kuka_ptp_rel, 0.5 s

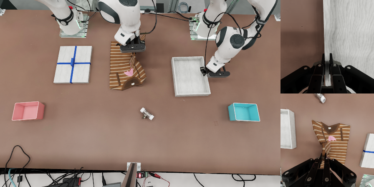R joints 26 17 32 -111 -8 125 57, 331 -14 200, -4 3 -100, 9 -100 -3, 12. L joints 8 8 -12 -158 6 166 -14, 385 480 28, 0 0 -100, 4 -100 0, 9. Camera 837 30 933, -31 0 -95, -2 100 0

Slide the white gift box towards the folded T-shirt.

R: PTP_REL {A1 -6.55, A2 -10.76, A3 -3.24, A4 -23.19, A5 45.65, A6 20.08, A7 -47.96}
R: GRIP(0.0)
L: PTP_REL {A1 -11.08, A2 0.76, A3 -3.72, A4 1.64, A5 3.24, A6 -1.16, A7 -18.31}
L: GRIP(0.3)
